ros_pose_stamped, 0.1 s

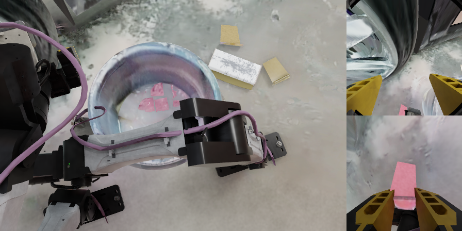R 122 192 63, 29 21 -93, -30 -91 -30, 33. L 273 168 296, 82 -2 -57, -2 -100 1, 94. Camera -34 6 796, 25 -9 -96, -31 -95 1
right_pose: {position: {x: 0.1220, y: 0.1916, z: 0.0626}, orientation: {x: -0.968, y: 0.174, z: -0.127, w: 0.131}}
right_gripper: {position: 0.0334}
left_pose: {position: {x: 0.2726, y: 0.1679, z: 0.2957}, orientation: {x: 0.885, y: -0.005, z: 0.465, w: 0.008}}
left_gripper: {position: 0.0944}

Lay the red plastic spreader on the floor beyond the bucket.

right_pose: {position: {x: 0.1241, y: 0.1895, z: 0.0411}, orientation: {x: -0.968, y: 0.182, z: -0.122, w: 0.120}}
right_gripper: {position: 0.0231}
left_pose: {position: {x: 0.2726, y: 0.1680, z: 0.2958}, orientation: {x: 0.885, y: -0.005, z: 0.465, w: 0.008}}
